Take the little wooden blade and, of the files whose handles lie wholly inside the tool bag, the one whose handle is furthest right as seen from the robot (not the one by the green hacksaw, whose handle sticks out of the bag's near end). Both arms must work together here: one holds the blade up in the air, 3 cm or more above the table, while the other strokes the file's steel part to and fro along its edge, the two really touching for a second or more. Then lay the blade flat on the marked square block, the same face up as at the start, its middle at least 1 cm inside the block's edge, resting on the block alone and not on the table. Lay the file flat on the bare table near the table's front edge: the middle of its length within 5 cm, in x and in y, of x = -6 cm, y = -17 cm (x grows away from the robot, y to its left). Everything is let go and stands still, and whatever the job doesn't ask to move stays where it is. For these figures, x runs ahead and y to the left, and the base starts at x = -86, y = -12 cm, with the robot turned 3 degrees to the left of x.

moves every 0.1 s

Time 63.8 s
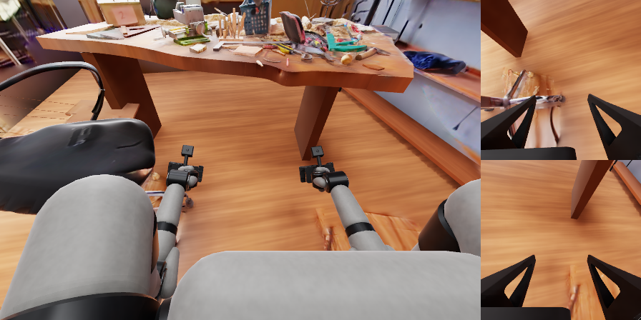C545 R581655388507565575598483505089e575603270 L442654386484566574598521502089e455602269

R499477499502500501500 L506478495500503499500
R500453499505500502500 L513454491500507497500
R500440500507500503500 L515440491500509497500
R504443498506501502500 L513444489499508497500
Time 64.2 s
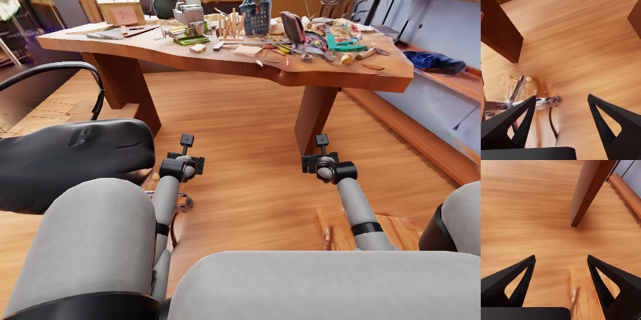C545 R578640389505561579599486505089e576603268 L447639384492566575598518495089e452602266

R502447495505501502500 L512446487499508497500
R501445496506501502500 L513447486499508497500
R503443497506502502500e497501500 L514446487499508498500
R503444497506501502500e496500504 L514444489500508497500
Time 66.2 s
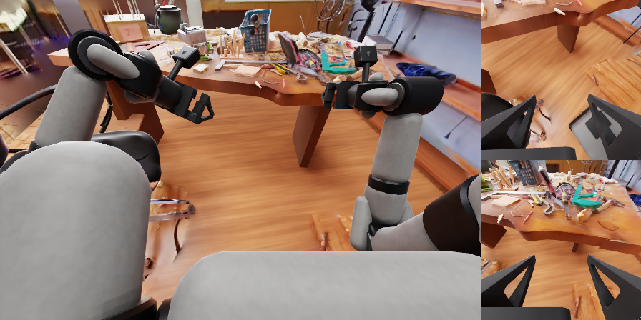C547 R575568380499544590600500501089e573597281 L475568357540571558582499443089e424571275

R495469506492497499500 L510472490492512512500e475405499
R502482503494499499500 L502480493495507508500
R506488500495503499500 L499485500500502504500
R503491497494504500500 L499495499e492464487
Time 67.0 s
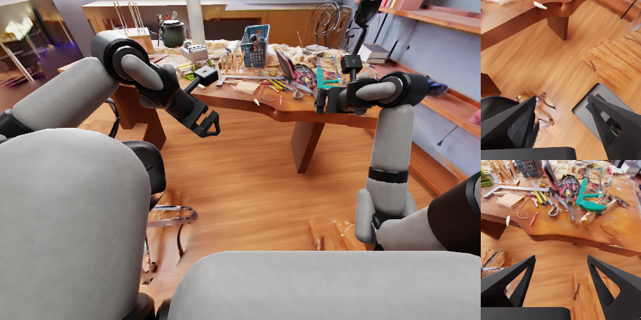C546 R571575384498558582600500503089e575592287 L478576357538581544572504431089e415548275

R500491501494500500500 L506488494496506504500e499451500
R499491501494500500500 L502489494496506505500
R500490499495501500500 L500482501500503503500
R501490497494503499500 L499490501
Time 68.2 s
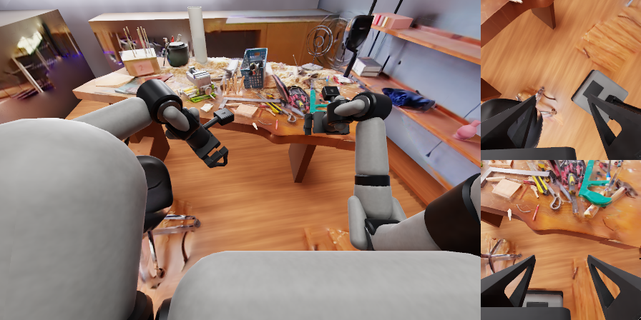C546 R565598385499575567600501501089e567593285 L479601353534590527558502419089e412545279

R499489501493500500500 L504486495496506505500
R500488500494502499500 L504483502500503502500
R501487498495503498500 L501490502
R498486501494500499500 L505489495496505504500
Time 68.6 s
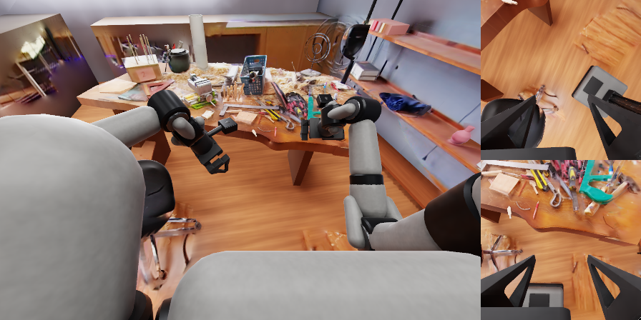C545 R566606385499579562600500502089e569595287 L482608353532591526556503417089e416548279

R498489500493500500500 L506491494496505504500
R501489499494502499500 L506488498499503501500
R499483502494500499500 L507483499498506503500
R498485500492501499500 L504490495496505504500
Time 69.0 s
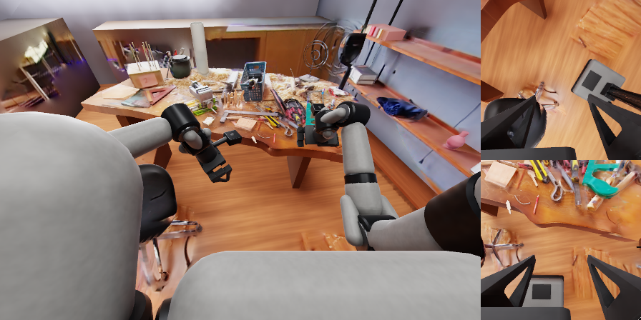C547 R567616381498585553600501502089e571594284 L486619345529594517550501414089e422551277

R499483500493502499500 L508487495496505503500
R499484500493502499500 L505484500498504503500
R500487500495501499500 L504490497498504502500
R501488501 L504491500
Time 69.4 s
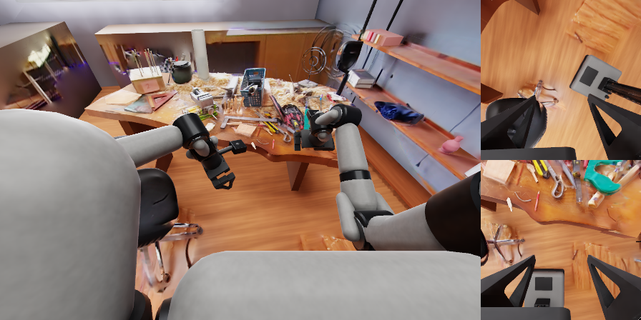C546 R566622381499589546600501501089e570593286 L488624346527595514546500411089e424553281

R502492501 L501494501
R502497500e503501500 L501498499
R503499500e503503500
R503499500
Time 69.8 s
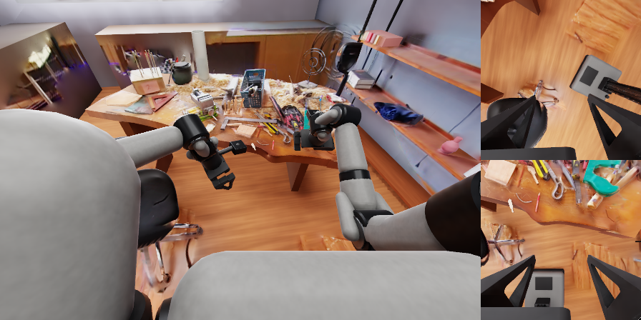C546 R565622382500589546600501500089e567593288 L487625347527595513545500411089e422553283

R502499500
R501499500 L500498501
hold
hold
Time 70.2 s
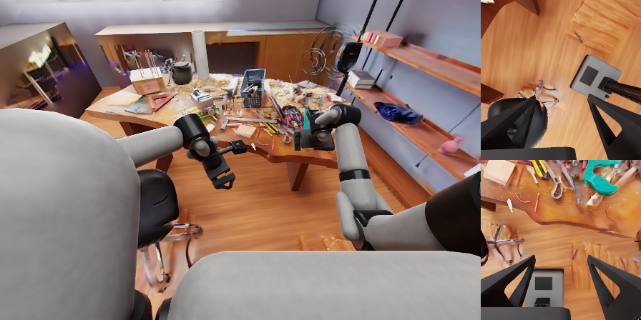C546 R565622382500589546600500500089e567593288 L487625347527595513544500410089e422552283

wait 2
B505499499
B510498499
B515497500
B518496500
B519495500
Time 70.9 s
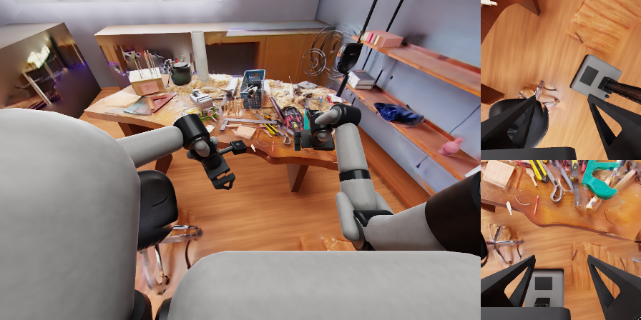C546 R565621386499589546600500501089e569592291 L487624349526595513546500411089e424552284

B519495500
B519495500
B519495500
B519495500
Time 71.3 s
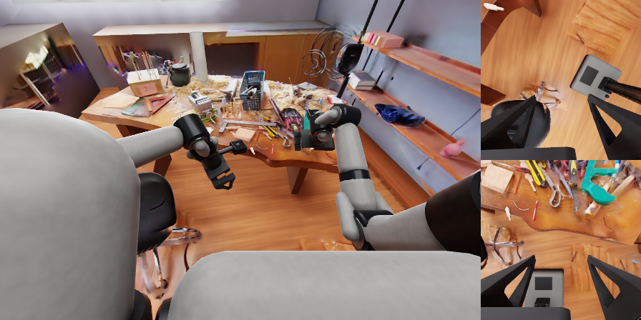C546 R568621379500589546600500499089e569591284 L489623345527595513544500410089e424551281

B519495500
B519495500
B519495500
B519495500
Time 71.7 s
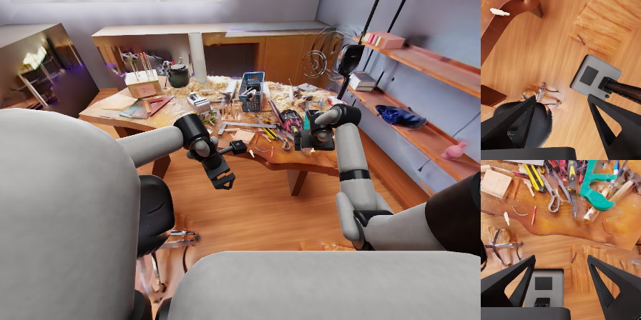C546 R568622378500589546600500500089e571592283 L490625342527595513545500411089e426552277

B519495500
B519495500
B519495500
B519495500
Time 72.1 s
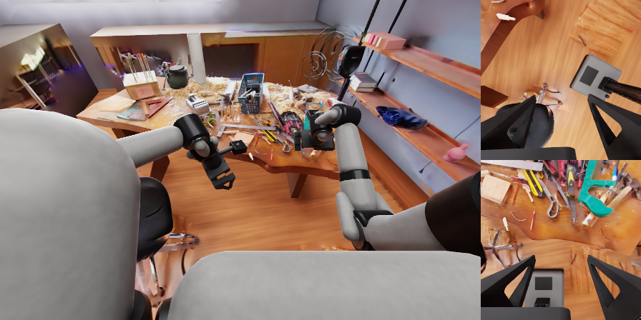C546 R565621385500589546600500500089e568592290 L487624349527595513545500411089e423552284

B518495500
B518495500
B518495500
B519495500
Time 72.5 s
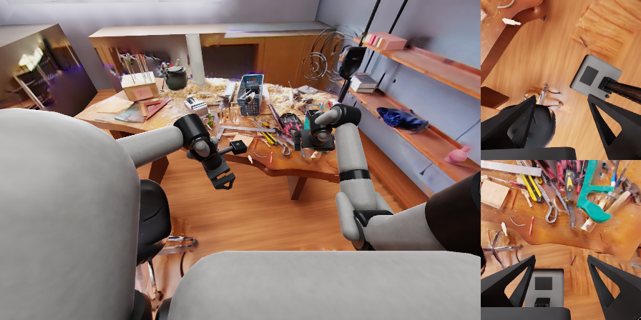C546 R565621382500589546600500501089e568592287 L487624346527595513545500411089e423552281

B519495500
B519495500
B519495500
B519495500
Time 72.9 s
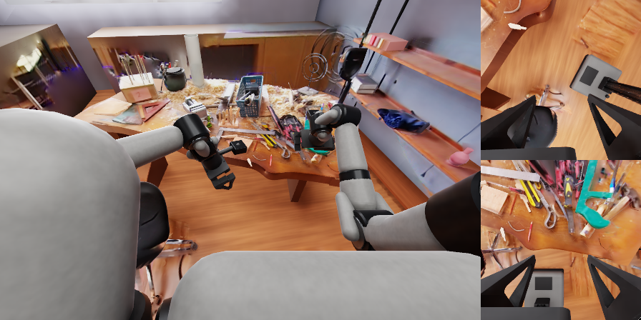C546 R566626383500589546600500501089e569596288 L488628347526595513545500411089e424556282

B519495500
B519495500
B519495500
B519496500
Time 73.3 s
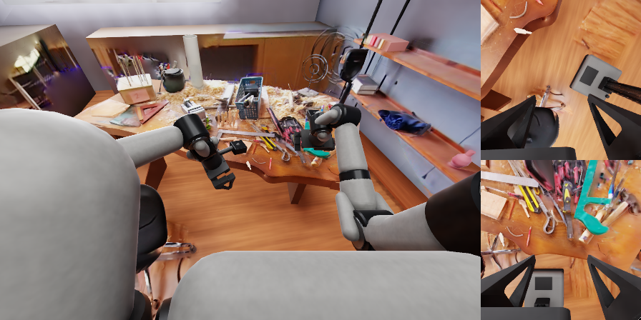C546 R565623383500589546600500501089e568593288 L487625347526595513546500411089e423553281

B519496500
B519495500
B519495500
B519495500
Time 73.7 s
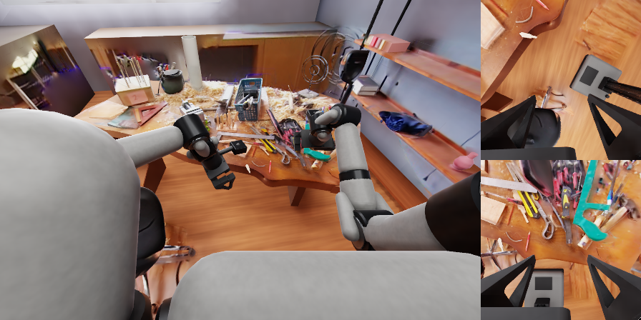C546 R565621384500589546600500500089e567591289 L487624349527595513545500411089e422551285

B519495500
B519495500
B519495500
B519495500
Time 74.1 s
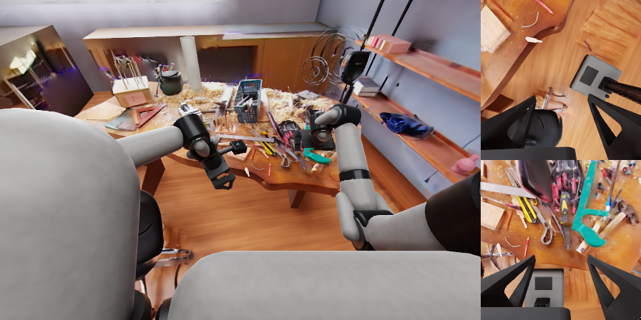C545 R566617386499589546600500502089e569587291 L488619349526595514546500411089e424547284

B519495500
B519495500
B519495500
B519495500
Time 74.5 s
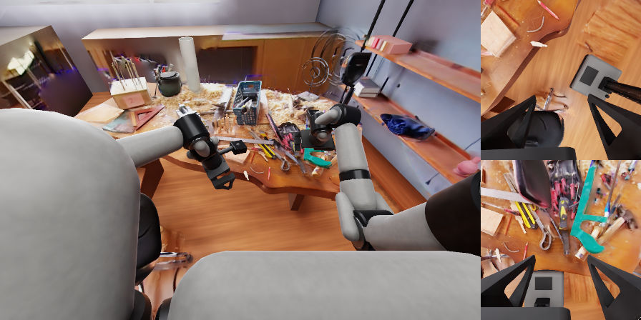C546 R564622388500589546600500500089e567592293 L486624352527595513545500411089e422552287

B519495500
B519495500
B519495500
B519495500
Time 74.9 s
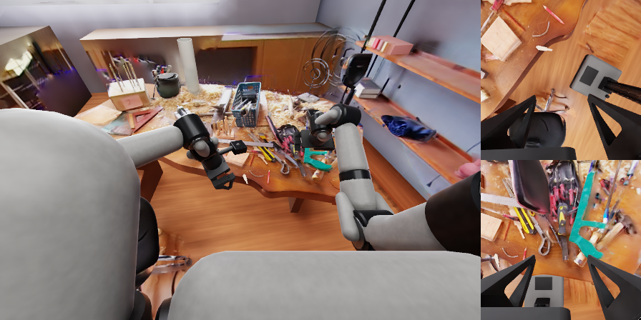C546 R566622383500589546600500500089e569592288 L488624347527595513545500411089e424552282

B518495500
B518495500
B518495500
B519496500
